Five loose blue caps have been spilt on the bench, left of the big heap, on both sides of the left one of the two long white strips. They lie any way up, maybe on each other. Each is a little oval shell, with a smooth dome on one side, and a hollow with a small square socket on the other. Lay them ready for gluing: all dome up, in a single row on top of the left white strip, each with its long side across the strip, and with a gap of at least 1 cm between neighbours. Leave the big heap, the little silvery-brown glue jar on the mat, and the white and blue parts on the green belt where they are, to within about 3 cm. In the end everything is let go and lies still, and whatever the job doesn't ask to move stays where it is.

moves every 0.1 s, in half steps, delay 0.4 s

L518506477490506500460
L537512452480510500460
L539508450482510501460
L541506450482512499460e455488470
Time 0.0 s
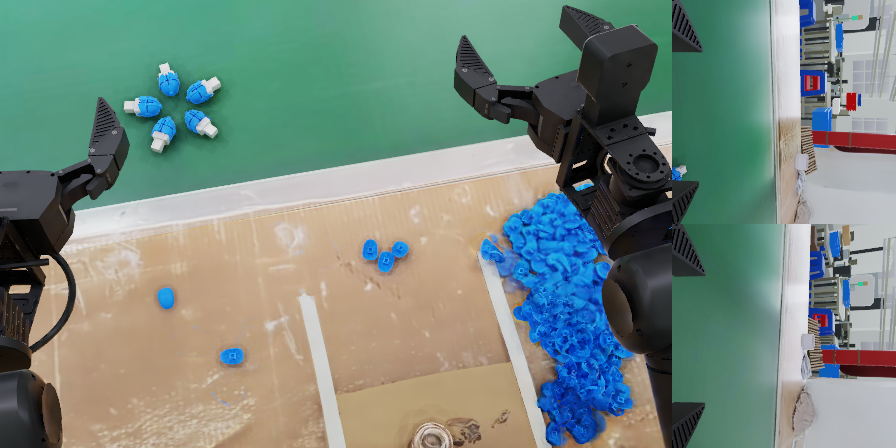C569 R542664372468529590594501533108e581657230 L427665350496526596600500504108e445661203

L544510445480512500462e448486474
L533508449481510505472
L541506450479510502485
L542504446479510502495
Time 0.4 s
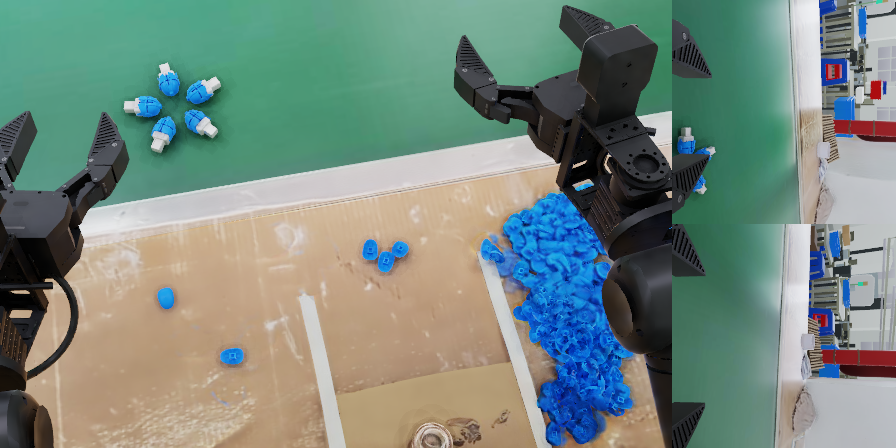C569 R542664372468529590594501533108e581657230 L434667341502538593600499498066e442660200

L539498454483508503500
L537500452481508503500
L542502448479508504500e492500525
L538498456481506503500
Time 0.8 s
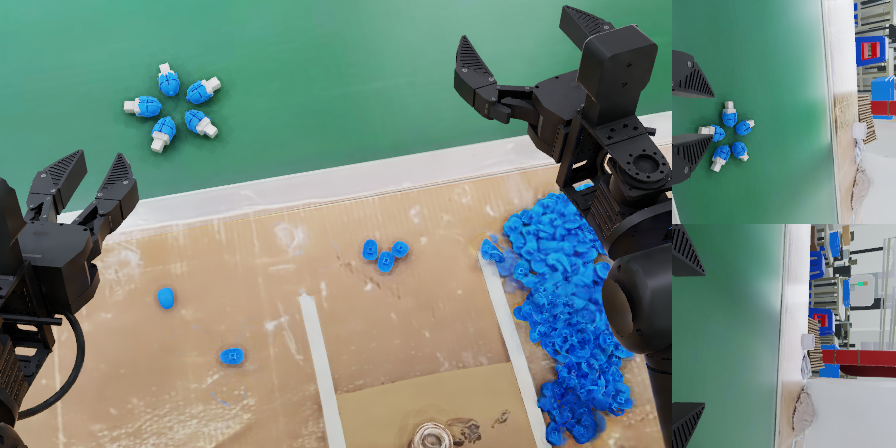C569 R542664372468529590594501533108e581657230 L443670329509554584599499490034e436658197

L536498456481506505500
L541498450479504504500
L526506446476502508500e406460536
L533506431468502507500e417462542
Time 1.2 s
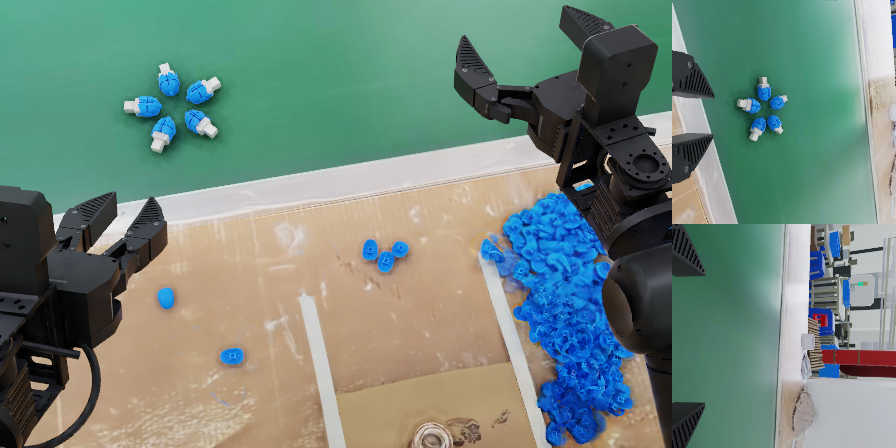C569 R542664372468529590594501533108e581657230 L451672318512567574599499485034e433658200

L539506418464500508500e405450542
L537508415462500508500e402442536
L536518409454496508500e399432545
L532528408449492511500e399420553
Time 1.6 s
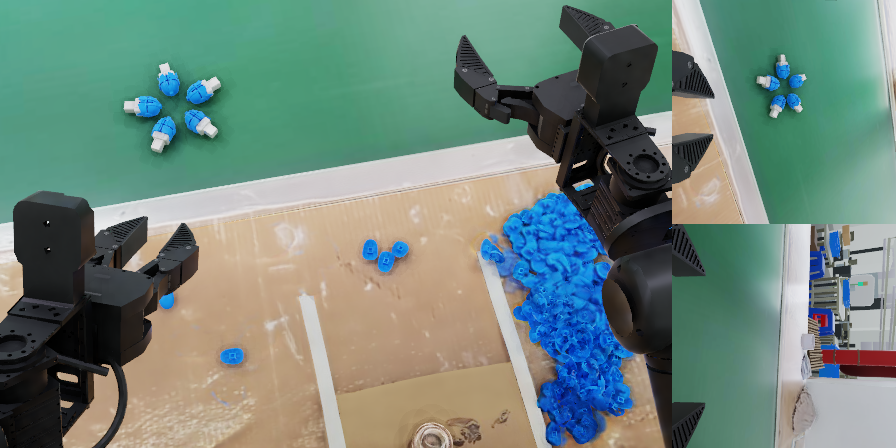C569 R542664372468529590594501533108e581657230 L459673312513573567598499482034e425654205

L517528438464496510500e428436542
L516524464474498508500
L521516471475492506500
L512512478483496505500e459438548
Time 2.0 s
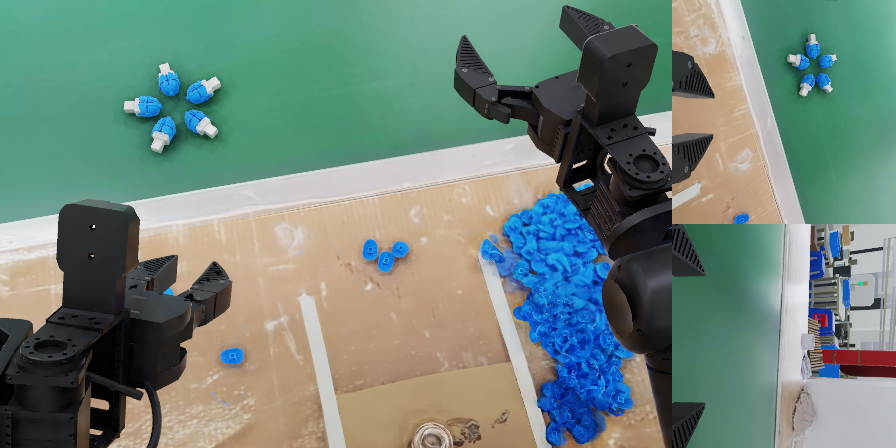C569 R542664372468529590594501533108e581657230 L466673301510584553599498484034e413647211

L507512481483496505500
L511514482479492504500
L506512489483492505500
L501512492483492503500
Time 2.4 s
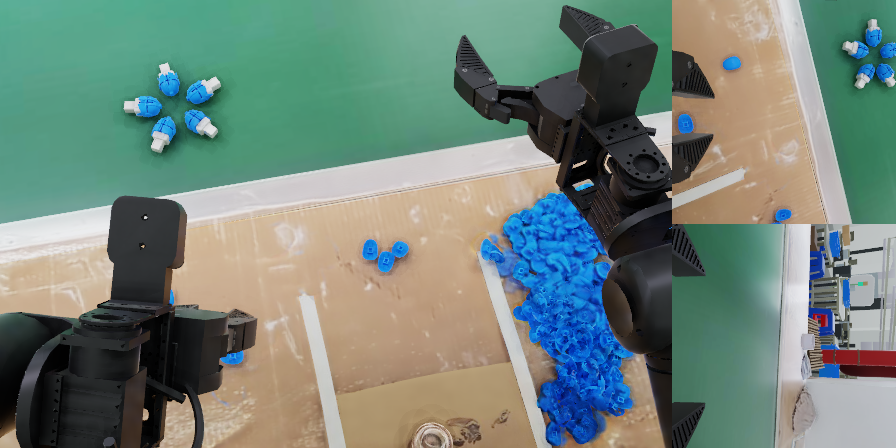C569 R542664372468529590594501533108e581657230 L470677292504594534599499489034e400632222

L501512494481492503500
L501512496481492503500
L500508500489494502500
L498510500486492501500
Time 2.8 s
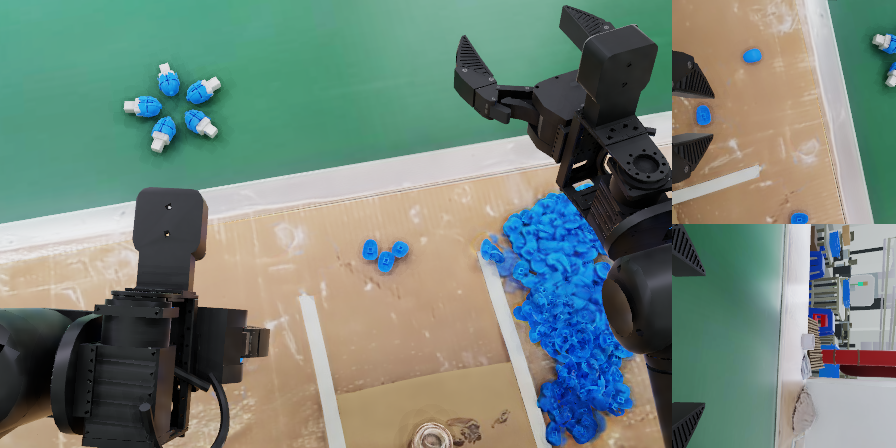C569 R542664372468529590594501533108e581657230 L473680288502598520600499495034e397623231

L499514496478488500500e504472535
L495510503484490501500
L495504505493496503500
hold
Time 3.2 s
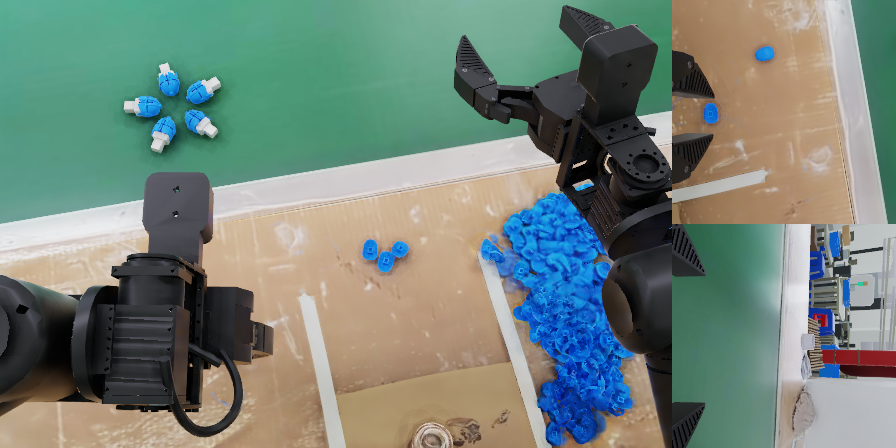C569 R542664372468529590594501533108e581657230 L473682287501600509600499500034e397619236

hold
hold
hold
R490500486493494507460 L498512500
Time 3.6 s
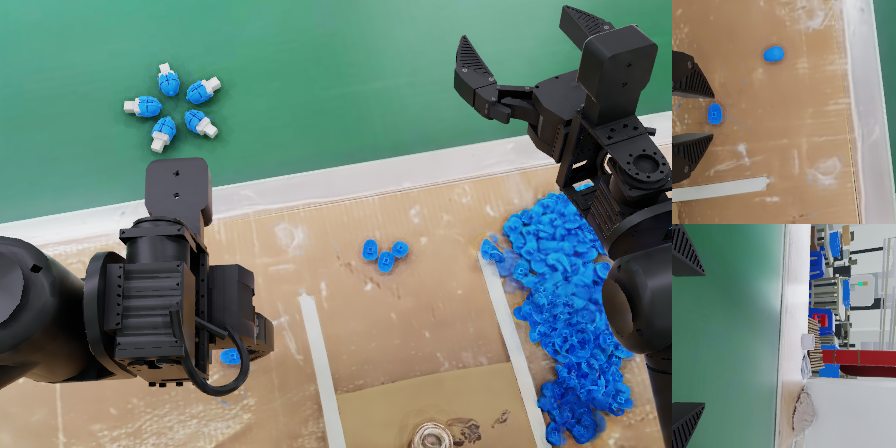C569 R542664372468529590594501533108e581657230 L473683287500600500600500505034e398616240

R481500470484490511460 L496524499500498500500
R482494466481488513460e531494508 L497534495
R480492466483488515460e541492511 L499534496498498500500e493482505
R487492469484488511460 L499530496e492474509
R481494468483488513468 L494522501
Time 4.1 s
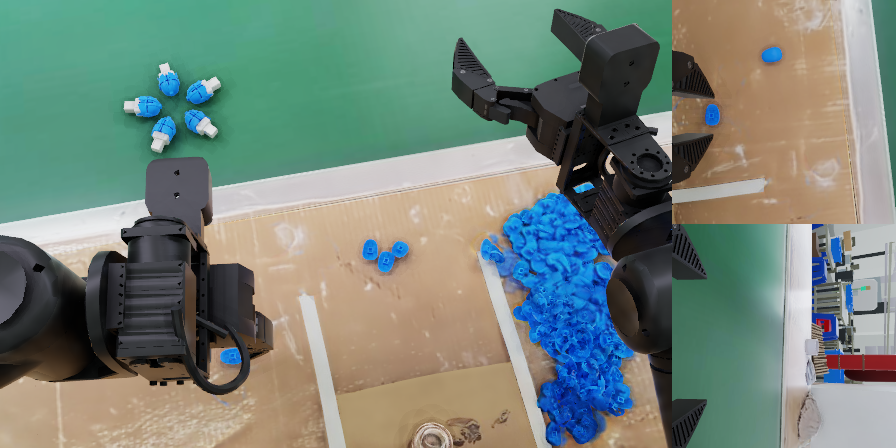C569 R540665369463533587593507537088e582657230 L473685288500600501600500506034e398616241

R481490470483488513481 L496516499
R481492470483488513492e521494518 L498512500
R481490470483488513500e527492519 L500508498500500498483e495480507
R485498471484488511500 L503504496500500500483e494474511
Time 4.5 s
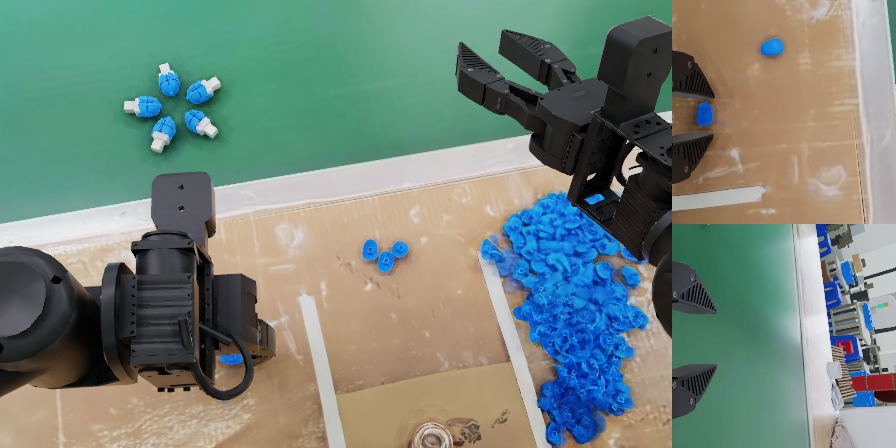C569 R536664362453539579588521543043e586656232 L473690287500600500600500507034e398615241

R481496472483488513500 L496498499502500502487
R479496470481488515500 L500500498500500500494
R479494472481488515500e512494522 L502488500509504495494
R478494474483490515500e520492522 L502476502517506495494e477474482
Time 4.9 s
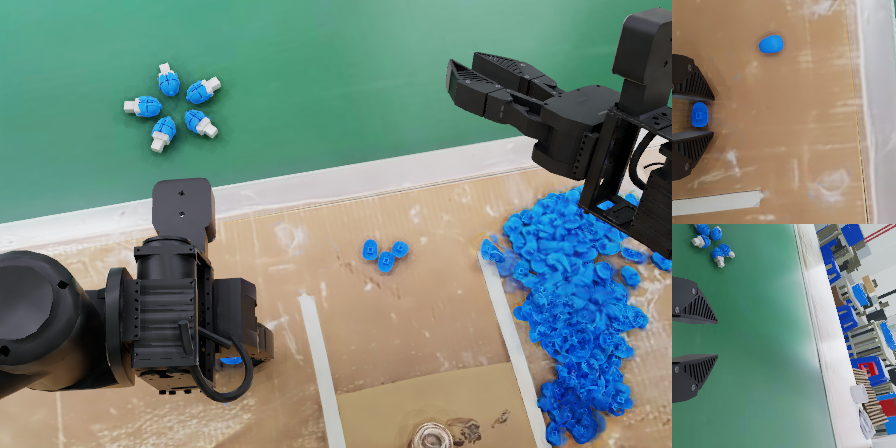C569 R530663355441544568581535547030e589655235 L472693287500600500600500507026e398613242

R484500473482490511500 L502466500526510492504e469470468
R479500470481488513500 L502464500530512491500
R476494473483488515500e508494522 L504464499530512489500
R476496473481488515500e517490521 L508466499530514489500
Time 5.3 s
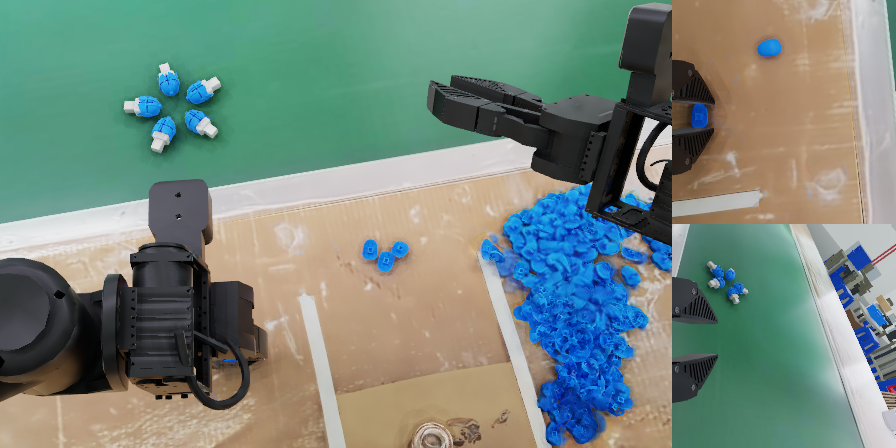C569 R525663348430545556571550549029e588655239 L472691288501600504600499506023e396610241

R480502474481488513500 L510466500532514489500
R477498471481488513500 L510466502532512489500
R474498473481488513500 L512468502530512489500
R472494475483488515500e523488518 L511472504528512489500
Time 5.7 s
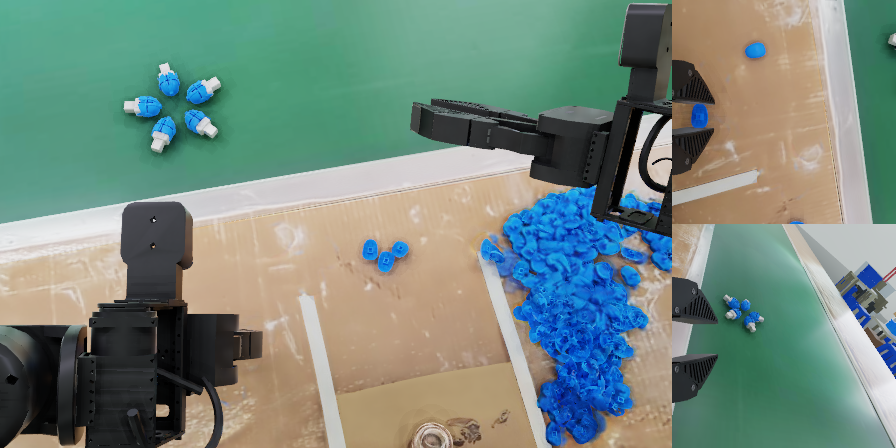C569 R519662340420544541560565547029e589654244 L473683290510595529600491495023e389605230

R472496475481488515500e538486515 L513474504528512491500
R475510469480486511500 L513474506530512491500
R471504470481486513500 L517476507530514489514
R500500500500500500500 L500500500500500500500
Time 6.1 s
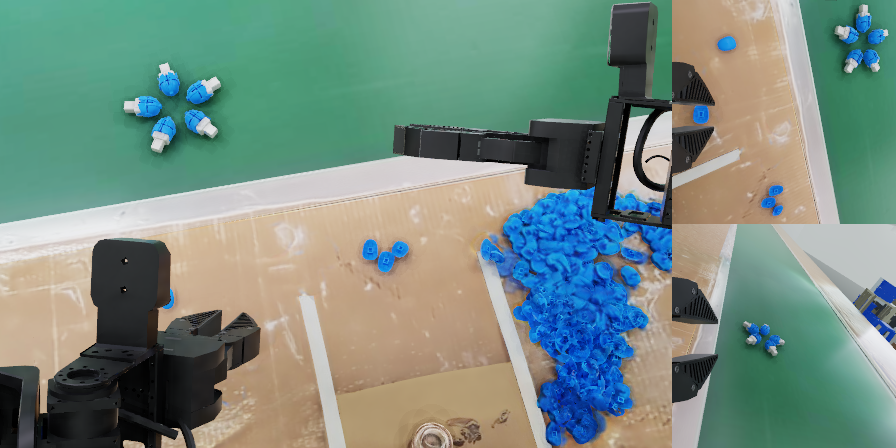C569 R514661335413540529550575543029e588653247 L474676292519586548598487485019e385603221

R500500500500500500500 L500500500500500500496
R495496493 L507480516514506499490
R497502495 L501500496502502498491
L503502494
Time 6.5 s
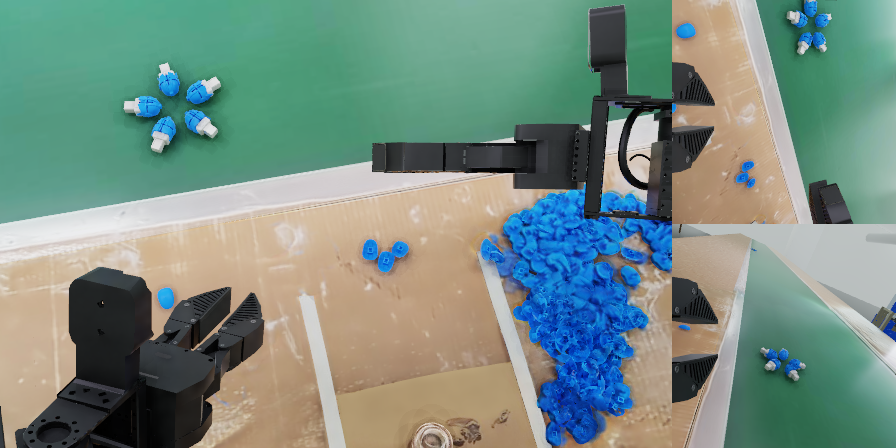C569 R510662330408536518540583538029e592651250 L476672295527574562596485475023e383602213

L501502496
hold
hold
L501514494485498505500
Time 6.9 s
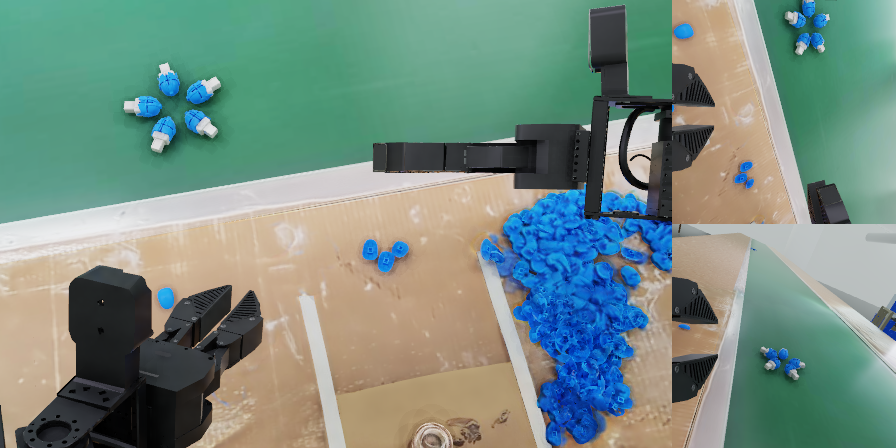C569 R509662329408535517539584537029e592651250 L477670296528572564595486474018e383602213

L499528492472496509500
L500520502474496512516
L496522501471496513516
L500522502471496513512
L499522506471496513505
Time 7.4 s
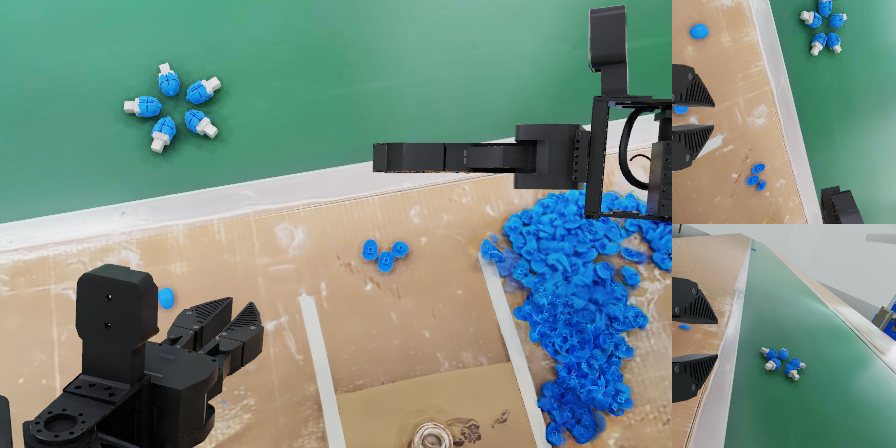C569 R509661329408535517539584537029e592651250 L477674294525580555596486477017e385603218

L499524504472496511500
L496522509476496512500
L497514508483498507500
L497512506484498507500
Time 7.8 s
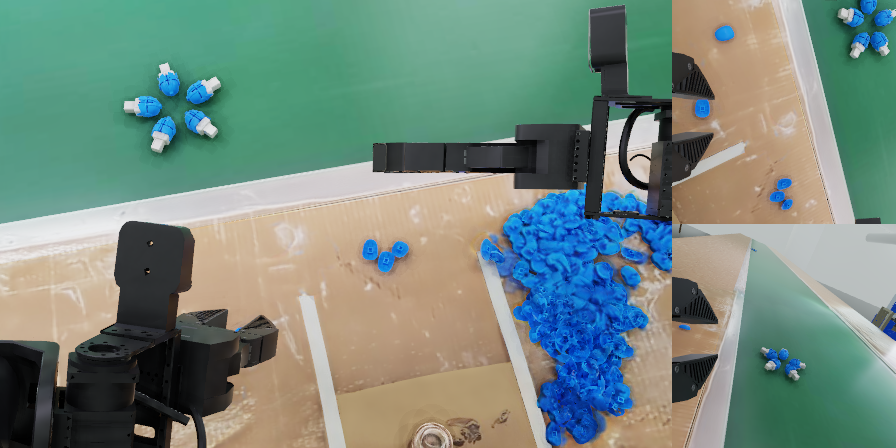C569 R509661329408535517539584537029e592651250 L477680291516592535598490483033e389604230

L495514503482496509500
L500514502483498507500
L497510504489498504500
L497510504484498507500
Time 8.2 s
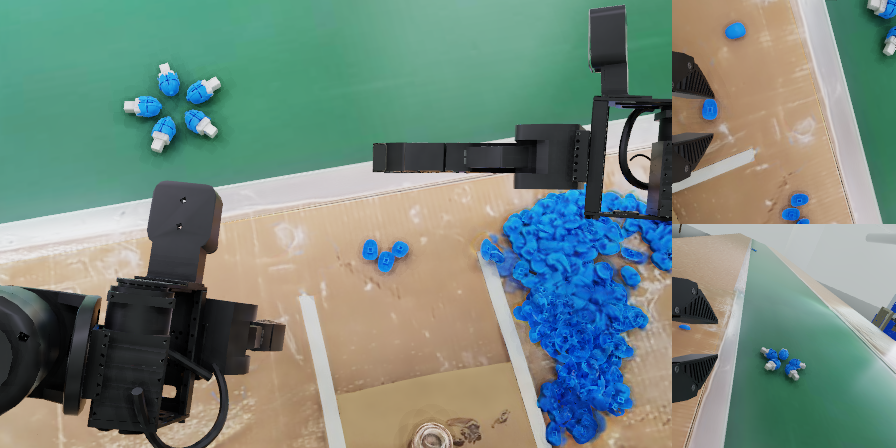C569 R509661329408535517539584537029e592651250 L476683292510597521599493486033e393605239

L498512500476496510500
L499508506482496509500
L495504507493498505500
L497502504e503486509
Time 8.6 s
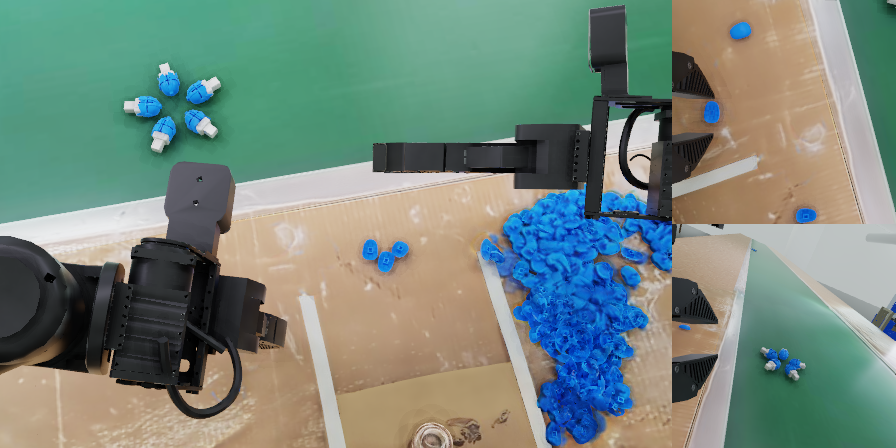C569 R509661329408535517539584537029e592651250 L476686291504600507599497488033e397606246

Le499488504
hold
hold
hold
